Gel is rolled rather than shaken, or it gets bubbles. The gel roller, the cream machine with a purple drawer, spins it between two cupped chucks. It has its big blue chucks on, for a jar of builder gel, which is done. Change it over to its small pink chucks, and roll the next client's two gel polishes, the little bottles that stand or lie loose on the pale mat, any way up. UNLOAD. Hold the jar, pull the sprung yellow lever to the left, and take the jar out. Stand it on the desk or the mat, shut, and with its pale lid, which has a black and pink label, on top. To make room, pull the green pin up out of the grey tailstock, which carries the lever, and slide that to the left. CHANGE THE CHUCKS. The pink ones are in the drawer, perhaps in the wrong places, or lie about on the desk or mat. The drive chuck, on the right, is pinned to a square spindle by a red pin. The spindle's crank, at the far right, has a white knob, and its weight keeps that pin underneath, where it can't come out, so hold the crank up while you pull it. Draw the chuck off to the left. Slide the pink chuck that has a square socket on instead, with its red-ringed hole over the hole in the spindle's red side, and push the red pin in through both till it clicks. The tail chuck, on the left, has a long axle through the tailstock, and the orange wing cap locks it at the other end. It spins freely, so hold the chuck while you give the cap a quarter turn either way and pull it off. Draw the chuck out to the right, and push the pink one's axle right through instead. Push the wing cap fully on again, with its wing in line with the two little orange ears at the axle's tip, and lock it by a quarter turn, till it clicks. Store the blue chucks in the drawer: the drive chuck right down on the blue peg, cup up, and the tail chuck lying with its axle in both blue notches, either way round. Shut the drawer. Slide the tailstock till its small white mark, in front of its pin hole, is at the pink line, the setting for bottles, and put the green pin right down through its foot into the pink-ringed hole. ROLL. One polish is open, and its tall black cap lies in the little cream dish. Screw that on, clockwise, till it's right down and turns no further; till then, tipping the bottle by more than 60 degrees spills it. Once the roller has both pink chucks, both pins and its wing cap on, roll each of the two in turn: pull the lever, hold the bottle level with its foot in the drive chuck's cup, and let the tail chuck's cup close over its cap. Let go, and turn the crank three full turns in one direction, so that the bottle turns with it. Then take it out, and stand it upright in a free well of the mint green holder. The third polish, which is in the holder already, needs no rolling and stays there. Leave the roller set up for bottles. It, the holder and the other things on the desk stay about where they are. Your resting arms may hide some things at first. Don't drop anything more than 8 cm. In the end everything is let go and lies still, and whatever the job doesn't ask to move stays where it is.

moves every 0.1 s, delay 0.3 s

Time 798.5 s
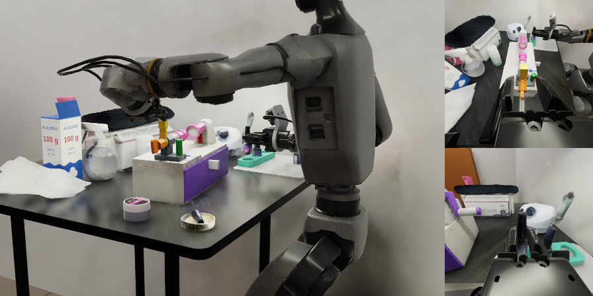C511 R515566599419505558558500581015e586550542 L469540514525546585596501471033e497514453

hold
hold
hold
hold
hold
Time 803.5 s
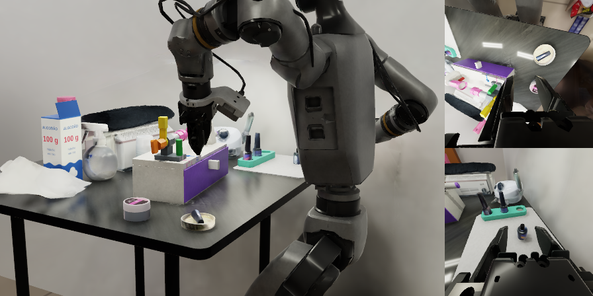C511 R556570598428530563566502575047e606534532 L492553486502596529461527412033e514491444

R505501501 L497532487487539516500
R504501500 L496533488488540515500
R503501500 L496528490491533511500
L496521492493526508500
L498512493495514505500
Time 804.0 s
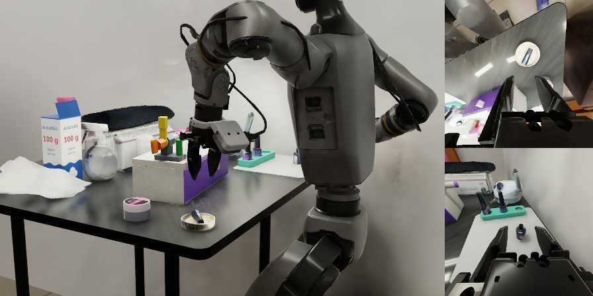C511 R557570599428530563566501575047e606534532 L491566482488598513415497447033e510496444

L501507495497507502500
L503504496
L503503496
L504503496
L504503496
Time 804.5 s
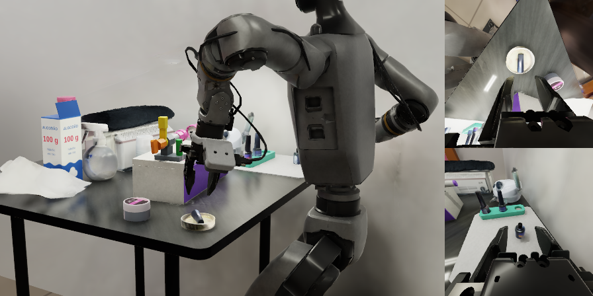C511 R557570599429530563566501575047e606534532 L490570481483598511406487468033e508500444

L502502497
hold
hold
hold
hold
